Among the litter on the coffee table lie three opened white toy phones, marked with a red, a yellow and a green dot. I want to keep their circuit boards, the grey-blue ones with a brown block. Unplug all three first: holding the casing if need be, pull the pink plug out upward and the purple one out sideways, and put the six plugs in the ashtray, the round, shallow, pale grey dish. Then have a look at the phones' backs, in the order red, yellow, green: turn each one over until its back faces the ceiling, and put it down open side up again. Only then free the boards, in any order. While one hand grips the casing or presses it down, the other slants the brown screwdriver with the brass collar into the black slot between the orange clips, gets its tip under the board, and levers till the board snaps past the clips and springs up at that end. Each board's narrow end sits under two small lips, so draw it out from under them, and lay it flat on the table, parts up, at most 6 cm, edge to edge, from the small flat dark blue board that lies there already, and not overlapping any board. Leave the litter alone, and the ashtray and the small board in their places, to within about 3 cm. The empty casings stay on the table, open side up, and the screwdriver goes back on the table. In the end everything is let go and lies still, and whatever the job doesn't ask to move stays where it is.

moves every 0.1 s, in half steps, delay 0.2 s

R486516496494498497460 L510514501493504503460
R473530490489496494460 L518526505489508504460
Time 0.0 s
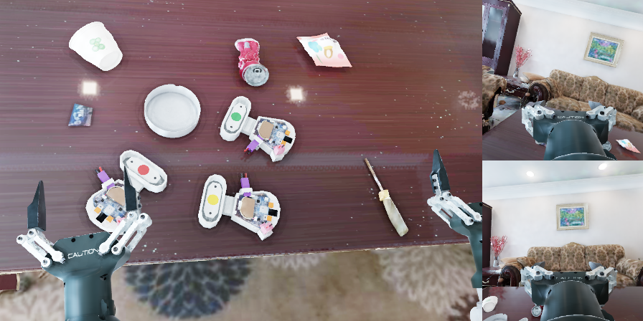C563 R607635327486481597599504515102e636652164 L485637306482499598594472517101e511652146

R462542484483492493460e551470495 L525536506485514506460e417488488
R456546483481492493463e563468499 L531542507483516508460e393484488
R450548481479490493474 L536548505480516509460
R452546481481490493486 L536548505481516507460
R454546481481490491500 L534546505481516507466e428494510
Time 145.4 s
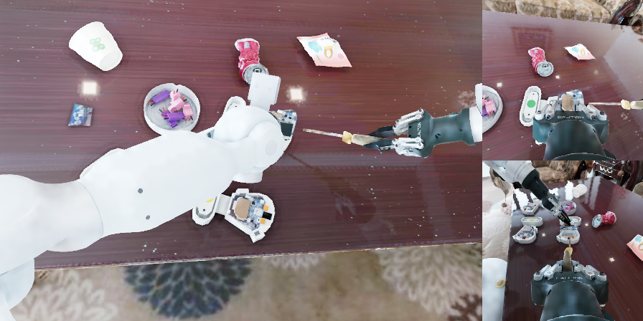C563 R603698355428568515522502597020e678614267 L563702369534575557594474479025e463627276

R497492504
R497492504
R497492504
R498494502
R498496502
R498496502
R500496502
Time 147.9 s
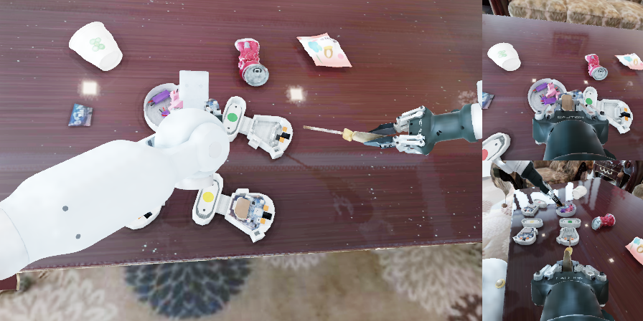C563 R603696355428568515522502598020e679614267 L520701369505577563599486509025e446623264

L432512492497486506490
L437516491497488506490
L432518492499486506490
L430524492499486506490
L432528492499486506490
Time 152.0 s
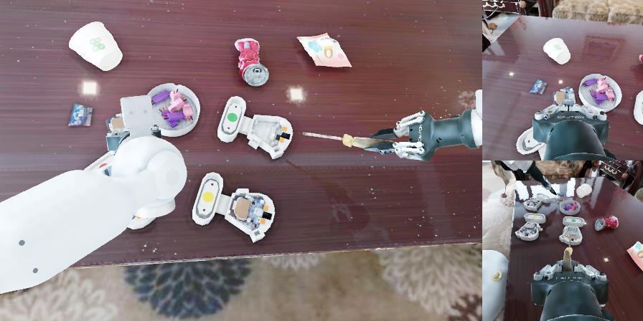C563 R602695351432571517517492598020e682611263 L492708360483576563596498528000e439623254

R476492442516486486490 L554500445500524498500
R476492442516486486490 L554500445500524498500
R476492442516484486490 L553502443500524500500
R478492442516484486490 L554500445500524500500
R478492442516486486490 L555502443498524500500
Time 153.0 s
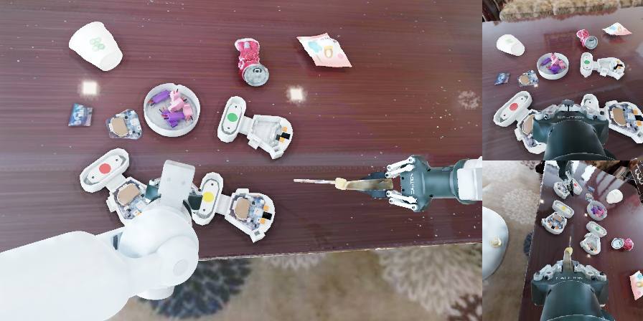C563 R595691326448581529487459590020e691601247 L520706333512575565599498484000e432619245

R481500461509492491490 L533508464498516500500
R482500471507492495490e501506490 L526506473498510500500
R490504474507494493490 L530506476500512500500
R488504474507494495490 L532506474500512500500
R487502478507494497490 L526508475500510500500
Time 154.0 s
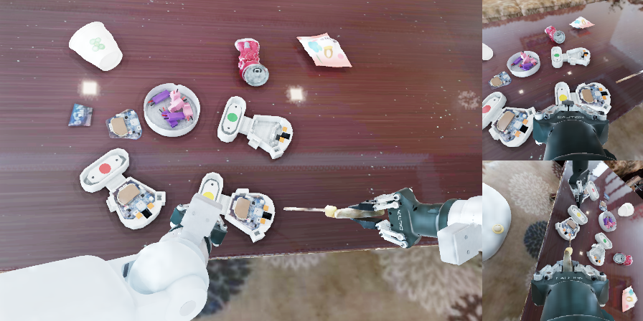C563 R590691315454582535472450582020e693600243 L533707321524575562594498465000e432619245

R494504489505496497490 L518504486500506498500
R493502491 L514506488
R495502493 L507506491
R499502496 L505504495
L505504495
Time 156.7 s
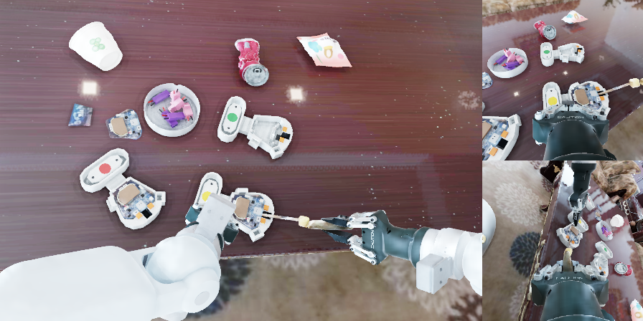C563 R582708315435565540484437576020e691607243 L540716325527574561592498461000e438625251

R508524499503500519490 L496504497
R504522503504500515490 L496506497
R502522502503502510490 L496506497
R500514502 L497488493
R502508500 L497468490
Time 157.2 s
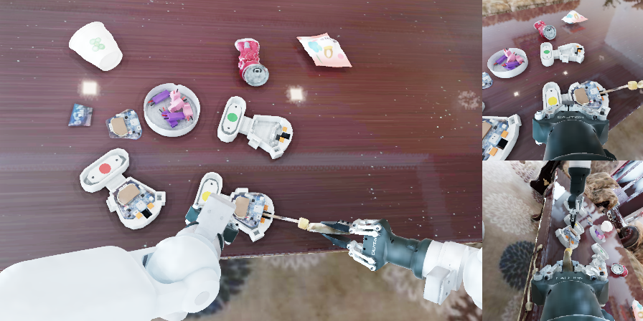C563 R582713315426552543495433574020e691609243 L540716325527574561592498461000e438625251

R504504501 L504456486497494492500
R504504501 L511452492494488483500
R504504501 L509462493494488485500
R502504500 L509470493496488487540
L511480492496490487540
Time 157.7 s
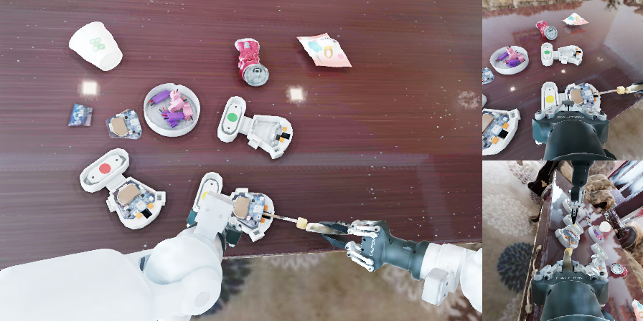C563 R582713315426552543496433574020e691610243 L540709322529576559593490466000e436623249

L511482492496492489533
L509484495497492492514
L506486499499492492500
L507492495497492492500
L507496495495492491500
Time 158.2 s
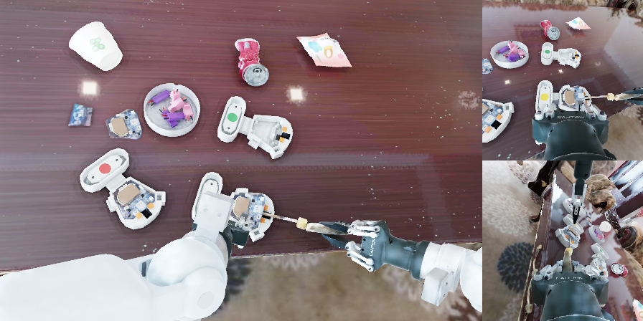C563 R582713315426552543495433574020e691610243 L543705320532575557594479474040e435624247

L507496497497492492500
L504494501501496496500
L502494502
L499494504
L499494506
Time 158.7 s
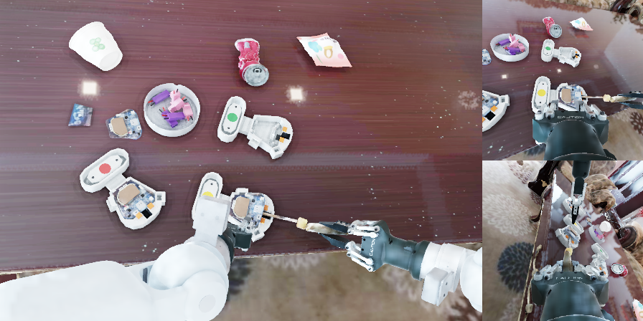C563 R582713315426552543495433574020e691610243 L544706318533575557594474479040e435625246

L499494506
L499494504
L499496504
L500496502
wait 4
L504510513
L508520525
L512528530
L510530526
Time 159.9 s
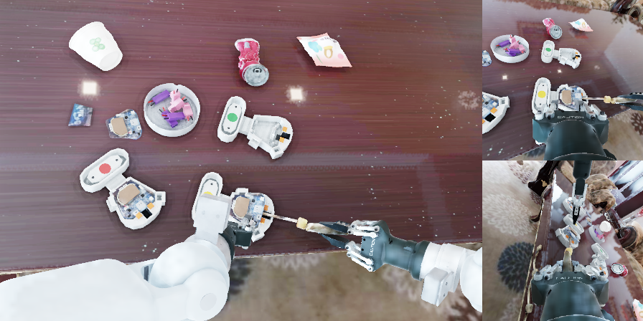C563 R582713315426552543495433574020e691610243 L545706321533575557594475479040e436625248

L508526515
L507522507
L506516501
L507512497
L505508495498500498460
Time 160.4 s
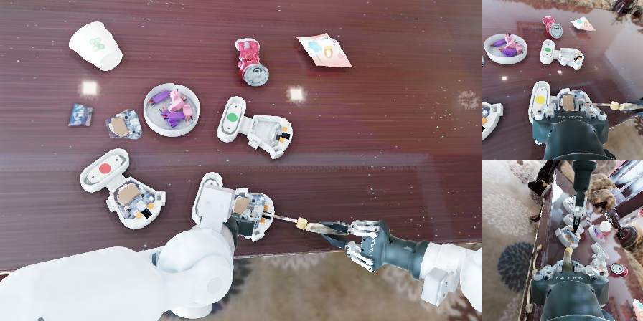C563 R582713315426552543495433574020e691610243 L547711325533575558595475479040e439628251

L503506494498500498460
L501506494498500500471
L499506496498500500476
L499506496498500500476
L499506496498500500476
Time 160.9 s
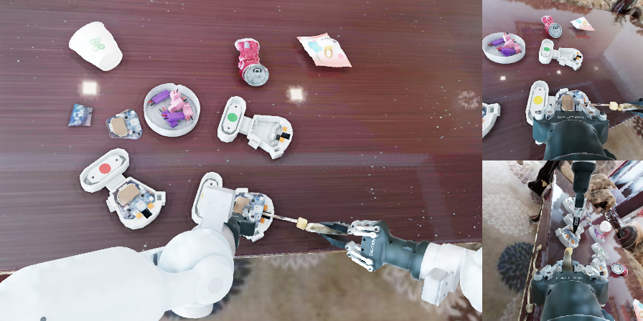C563 R582713315426552543495433574020e691610243 L547711325534574558594474479025e440629251

L505502495
L513500492
L520496491
L524494489
R517492496500500498490 L526474490
R531482494499498496490 L522456491
R542470492499498492490 L514444502
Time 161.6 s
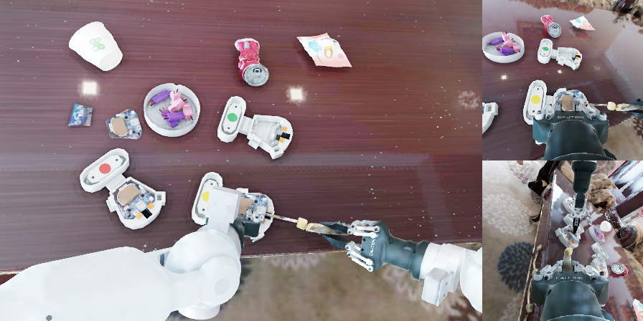C563 R583713315426552543495433574020e691609242 L549711324533575557595474480025e441629252

R541458496499500490490 L509448505
R525450498499500492490 L503468505
R506452503501498496490 L503482505
R493458503502498498490 L501492504
R495464503502500498490 L501492504
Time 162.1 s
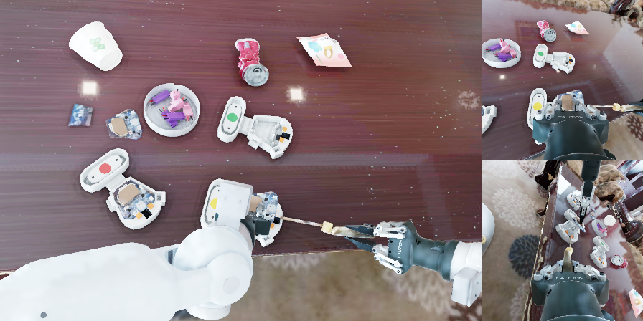C563 R594708312431560541489436576020e694600237 L552702323533575557594473480025e440627253

R496470501500500498490 L501492504
R493474503 L501494504
R491474505502498498490 L499496504
R493474503
R491472505502498498490
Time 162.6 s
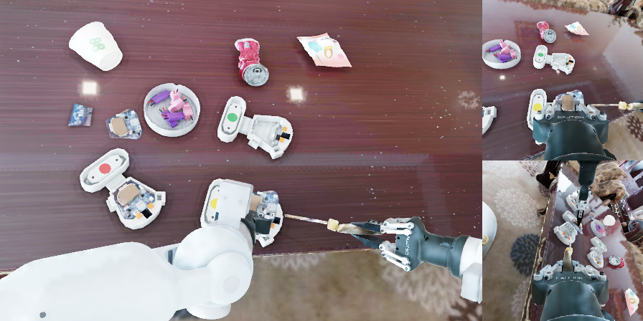C563 R594703312433562540487437577020e695596234 L552702323534575557594473480025e440627253

R493476503
R489480504
R493488503
R492490503
R492490503
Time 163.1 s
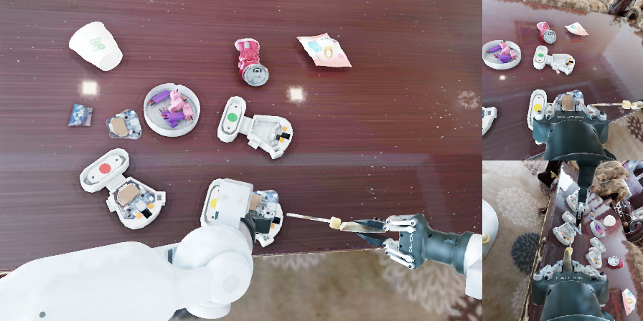C563 R594700312434564540486437576020e695595233 L552702324533575557594473480025e440627253

R492490503
R492490503
R495492503
R498494502
R498496502
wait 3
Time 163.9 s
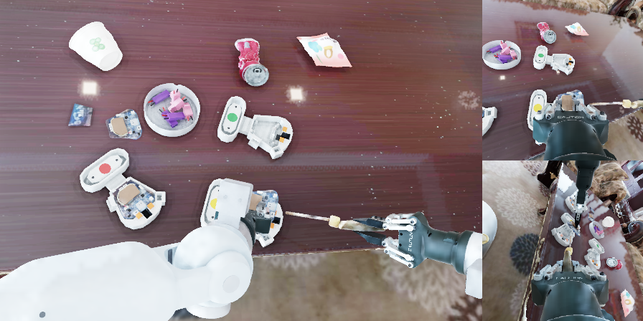C563 R594699312433563540486437576020e695595233 L552702324534575557594473480025e439626252

hold
L479500505502498502490
L460500510
L441500514499498504490
L433498514499498506490
L429498518501498506490
L429500518
L429500518501498504490
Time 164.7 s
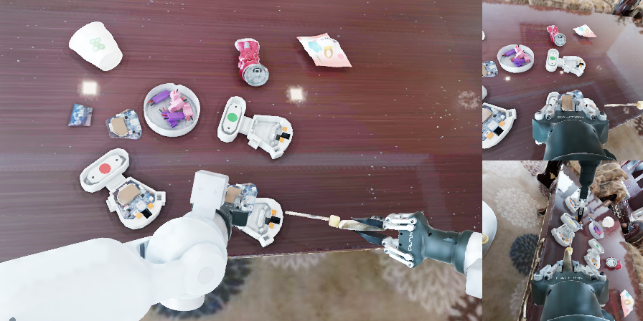C563 R594699312433563540486437576020e695595233 L540701327531576558595477480025e435622248

L426502520501496506490
L429502518501498506490
L427502518
L427502518499496504490
L427502518501496506490
